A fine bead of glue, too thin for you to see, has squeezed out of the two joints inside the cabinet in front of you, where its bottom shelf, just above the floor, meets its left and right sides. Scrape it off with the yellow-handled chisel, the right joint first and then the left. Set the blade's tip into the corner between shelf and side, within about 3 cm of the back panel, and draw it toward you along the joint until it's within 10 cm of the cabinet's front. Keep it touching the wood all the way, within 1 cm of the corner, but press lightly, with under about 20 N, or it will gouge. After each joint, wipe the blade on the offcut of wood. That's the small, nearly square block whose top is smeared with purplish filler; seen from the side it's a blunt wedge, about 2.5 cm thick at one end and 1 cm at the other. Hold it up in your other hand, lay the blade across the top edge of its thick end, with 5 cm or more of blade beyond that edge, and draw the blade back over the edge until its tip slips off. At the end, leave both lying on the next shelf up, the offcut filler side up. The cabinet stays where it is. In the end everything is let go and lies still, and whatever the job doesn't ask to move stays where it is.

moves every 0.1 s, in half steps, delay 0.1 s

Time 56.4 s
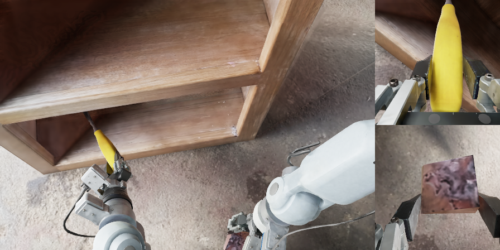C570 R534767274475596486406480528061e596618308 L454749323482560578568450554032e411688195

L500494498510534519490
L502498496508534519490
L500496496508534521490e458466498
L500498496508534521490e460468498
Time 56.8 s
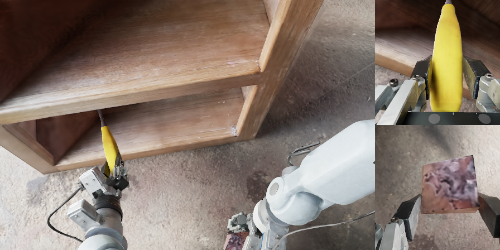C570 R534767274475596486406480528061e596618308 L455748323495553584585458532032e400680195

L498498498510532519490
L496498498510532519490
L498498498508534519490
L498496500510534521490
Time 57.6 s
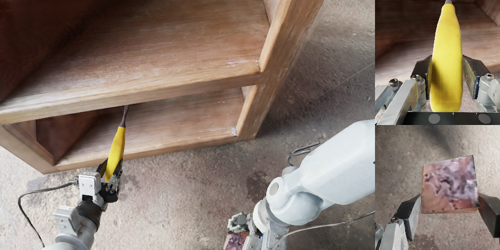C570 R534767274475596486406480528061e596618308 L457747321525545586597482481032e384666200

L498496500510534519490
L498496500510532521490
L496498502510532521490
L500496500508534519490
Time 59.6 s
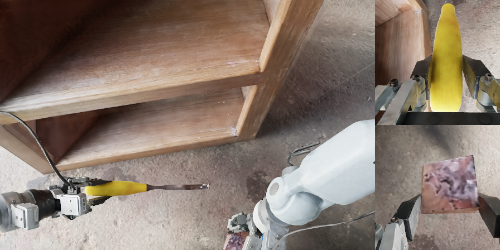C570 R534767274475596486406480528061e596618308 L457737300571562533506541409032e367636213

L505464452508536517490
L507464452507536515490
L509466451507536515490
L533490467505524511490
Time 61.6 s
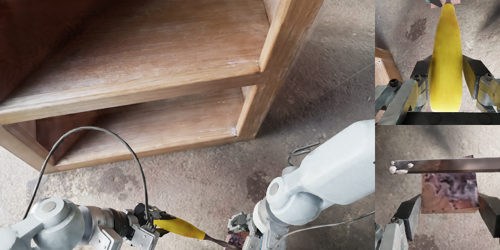C570 R534767274475596486406480528062e596618308 L493747280567573511465544417032e378662216

L495514512
L497512510
L497512510
L497508508
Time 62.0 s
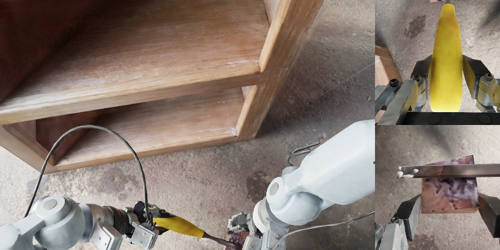C570 R534767274475596486406480528062e596618308 L493749282567573511465544417032e379663217

L497504506
hold
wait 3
L487500509
L475500514
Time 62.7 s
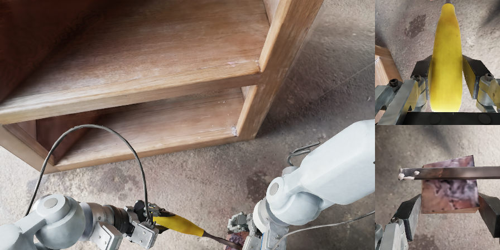C570 R534767274475596486406480528062e596618308 L492750283567573510465544418032e379663217

L464500521
L460500522
L457500524
L457500524
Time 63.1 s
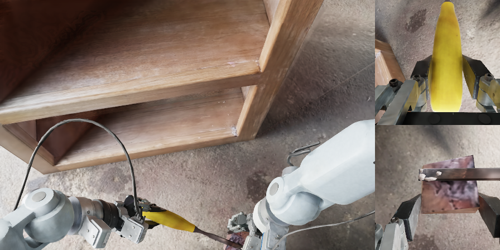C570 R534767274475596486406480528062e596618308 L487750285568573510464544418032e377661218

L459500524
L458500522
L462500520
L466500517
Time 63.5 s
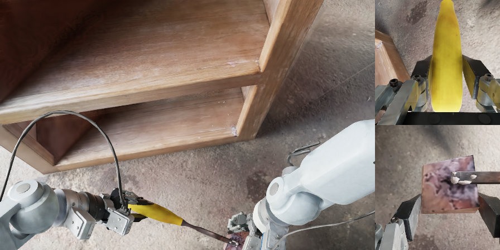C570 R534767274475596486406480528062e596618308 L479750290567573510464544418032e375658218

L472498515
L483498508
L487498509
L487498507
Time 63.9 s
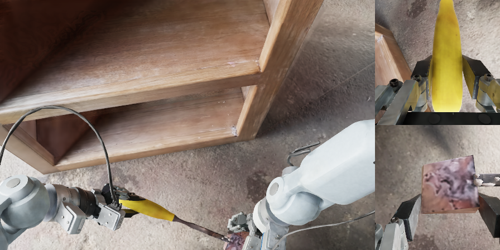C570 R534767274475596486406480528062e596618308 L474750292567573511465544418032e374656218

L485498509
L485498509
L485498509
L487500507
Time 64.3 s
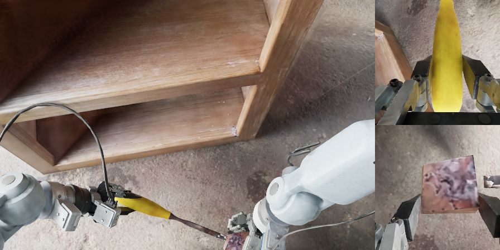C570 R534767274475596486406480528062e596618308 L472750293567573511465544418032e374655218

L494500503
hold
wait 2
R489484511498512504490 L471492509
R478468520495524506490 L444486521
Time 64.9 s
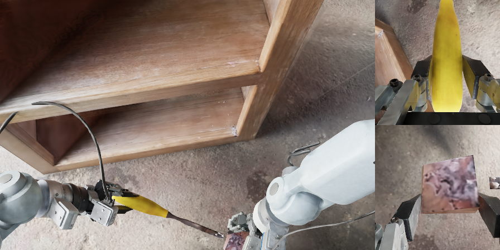C570 R534766274475596486407480530062e597618308 L470749294567573510465544418032e374654218

R475468526499522506490 L439490526
R469464529499526506490 L445470527500492496490
R465456533495534506490 L445450527499488490490
R462448539497536508490 L447434533499482486490
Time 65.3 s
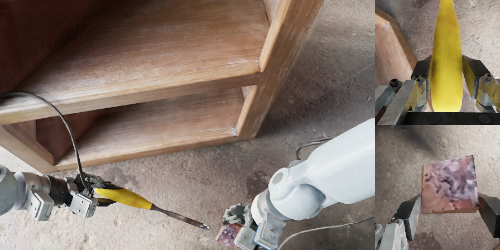C570 R529760279469594488415478548062e603615304 L459744298569571512468545416032e371648218

R462448539497536508490e547492466 L461424528498480482490
R462442537495536508490 L466422523498480482490
R460438538497536508490 L470420523498480482490
R460432540497536510490 L474420520496478482490
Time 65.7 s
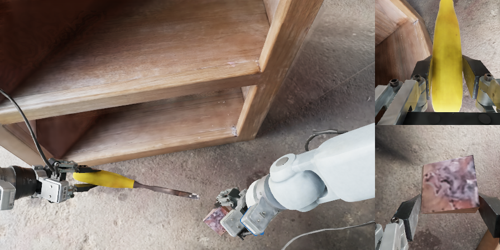C570 R521749286462592494432477569062e611613298 L451727305576562522488547412032e367636214

R458428538497536510490 L478418520494478483490
R460424542497536510490 L482418516491480489490
R458418542497536510490e533498467 L486416519491478491490
R459414546497536510490e529498469 L492412517489478493490
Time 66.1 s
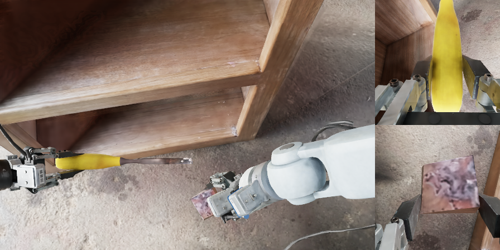C570 R514734293457590502455476586062e618610292 L446710310577554532508542410032e365621212

R458410542497536510490 L497414514486480495490
R460410544499536510490 L503412514484480496490
R458408542499534510490 L505412515482478498490
R460408542497534510490 L508416517484478500490
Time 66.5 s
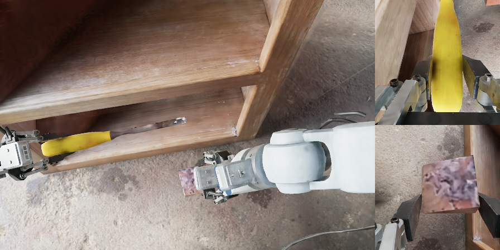C570 R506717301453588511481478596062e622609287 L444692314573555539526530408032e365605209

R460408544499534510490 L510422519484478500490e513434491
R461408546499534510490e485466513 L510432521486478499490e511450495
R460408542499534510490e472438523 L508444525486478501490
R466420543501530508490 L505458527488478501490
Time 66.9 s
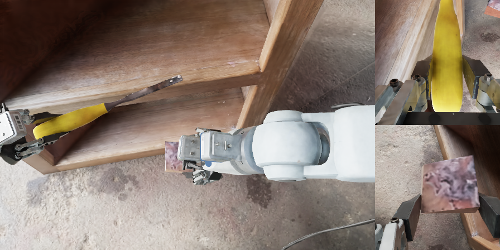C570 R499701308451585519506481598062e621607288 L445678318567559544541520411032e367594207

R472434536499526506490 L505464531494480499490
R477442532499522506490e474458516 L504478524494484499490
R474442540501524506490e468450517 L503484528494482497490
R475444546500528504490 L502488536494478497490
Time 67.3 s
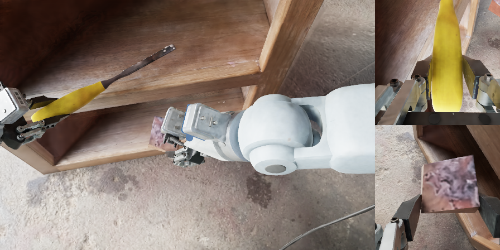C570 R492686315452583528529485594061e615597292 L445671325559563550556513418032e367596207

R478456540500522504490 L503494526496482500490
R475456546499524506490 L505494531496482498490
R473456554497530506490e450438517 L502498538494476497490
R478464544500520504490e455432508 L503496528498484498490
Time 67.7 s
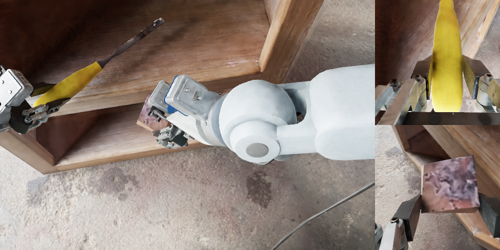C570 R487677323455582534547489588062e609591296 L445670332551565557568510428032e365607210

R485474551500524502490 L505494531498484498490
R480478560496534504490 L498498544496474498490
R471478574497536506490 L507490551496470496490
R473482576497536506490 L499494550494470499490
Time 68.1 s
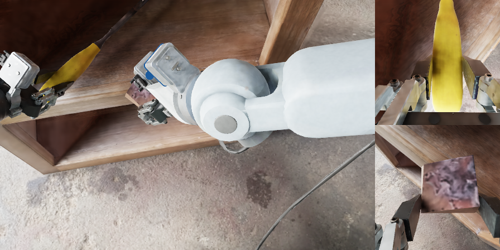C570 R482673333461582541564493576061e598581299 L445669339543565562579506439032e365624216

R475490574493538505490e443490527 L497500556492466501490e499464574
R475490570493534505490 L494500560492464501490e502472583
R485492551498522504490 L492502543494474503490e502480562
R490504539500516502490 L498508524500490504490
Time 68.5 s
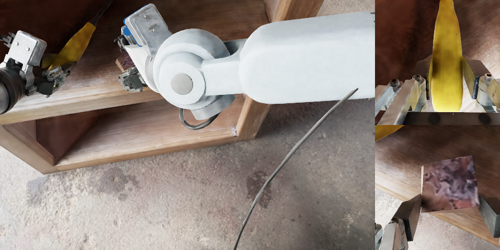C570 R477671346468583546581498559061e588580304 L445669348531568567590502456032e364620227

R489516531498516502490 L496522516498492500490
R489518529498516502490e480536522 L499528512498494500490
R496512522498512502490e492538517 L497520508498496500490
R495514510 L500518502
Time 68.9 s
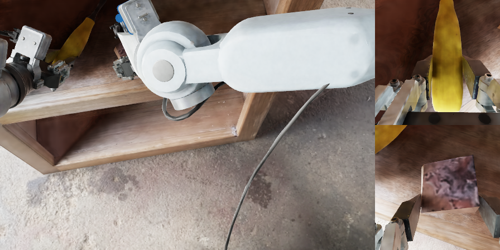C570 R476673351472583548586500550061e583583308 L445672352527568568592503461032e365620232

R497514506 L500516502
R500516502 L500516500e500486502
R502516502 L500514500e500484502
R502516502e505528509 L498512502
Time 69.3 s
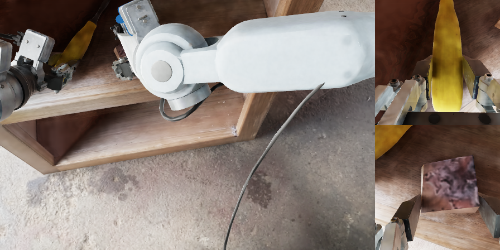C570 R475676352472583548587501549061e583587309 L445675352527569568592502461032e365619233

R502516502e505532509 L496512502
R500512502 L498510502
R500504502 L498508500
R502500504 L498504500
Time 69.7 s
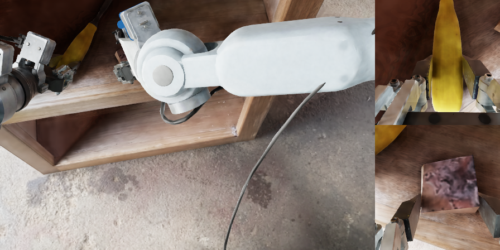C570 R475679352472583548587501549061e583591310 L445677352527569568592502461032e365619233

R502498504 L498504500
R500498504 L498504500
L498504500
R502498504
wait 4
R500500500500500500526 L500502500500498500530
R500500500500500500526 L500502500500498500530
R500500500500500500523 L502500498500500500526
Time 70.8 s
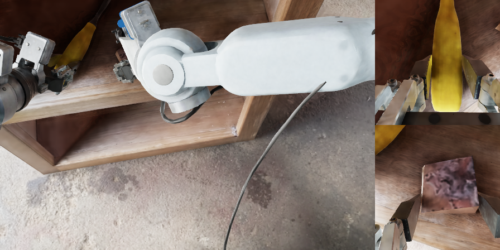C570 R475679352472583548587501549063e583591310 L444677352526568568592502462034e365619233

R500500500500500500508 L504496500500502500509
L504496500
L500496502
hold
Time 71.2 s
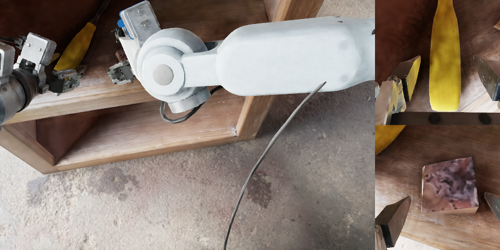C570 R475679352472583548587501549087e584590310 L445678352527569568592502461061e365618232

hold
R512470479 L492468477
R522438460 L484436456
R523418450 L483418450
R523420448e540490478 L485420448
R513452469e525508490 L491452469
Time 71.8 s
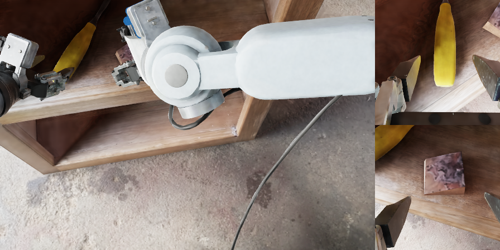C570 R480667346473583548588500548087e589586306 L441666344526569568592502462061e364616224

R497486486 L497480486e500492478
R499504494 L498494496e501506492
R499502494 Le500510496
R498502496 Le500510496
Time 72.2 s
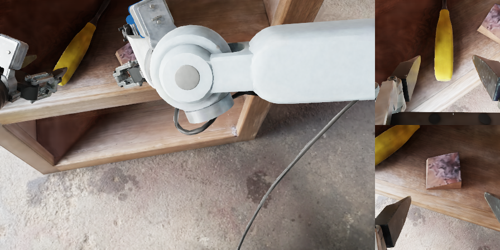C570 R481663343472583549587500549087e592587305 L440661342526568568592503462061e364612219

Le500510496
Le500510496
Le500510498
Le500510498
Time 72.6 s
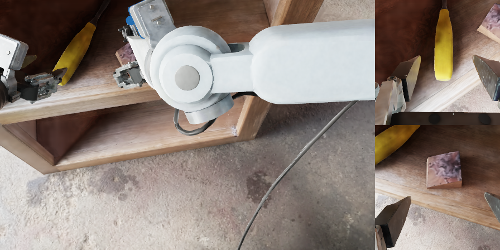C570 R481663343472583548587500549087e592587305 L440661341526568568592503462061e364612219

Le500510498
Le500510498
Le500510498
Le500510498
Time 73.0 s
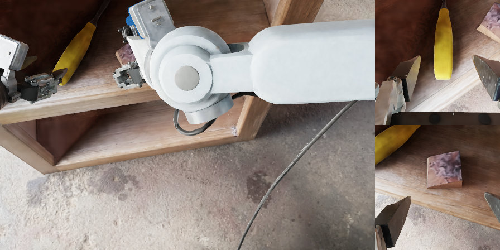C570 R481663343472583548587500549087e592587305 L440662341526568568592502462061e364612219

Le500510498
Le500510498
Le500510498
Le500510498
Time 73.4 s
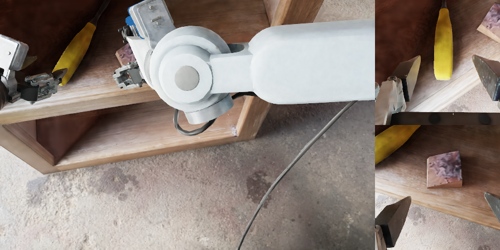C570 R481663343472583548587500549087e592587305 L440662341526568568592502462061e364612219

Le500510498
Le500510498
Le500510498
Le500510498
done
